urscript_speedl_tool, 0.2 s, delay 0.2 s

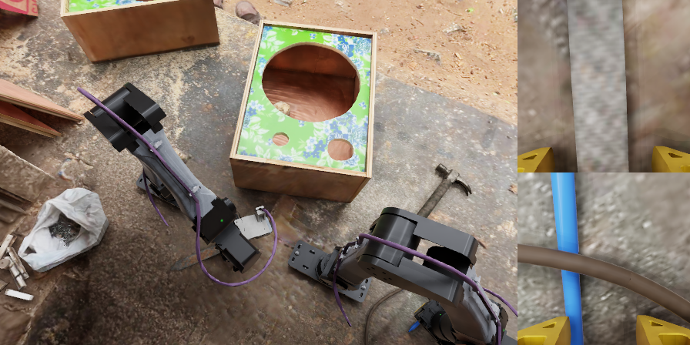R 399 847 -19, 14 99 4, 60 -5 -80, 29. L -58 853 175, 18 98 8, 37 1 -93, 45. Camera 866, 0 92 39, 100 0 0

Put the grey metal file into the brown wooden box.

speedl(in_tool([0.006, 0.021, -0.021, -0.07, 0.02, 0.03]), a=5) # right
rq_move(173) # right
speedl(in_tool([0.000, 0.005, -0.014, -0.01, 0.00, 0.03]), a=5) # left
rq_move(255) # left
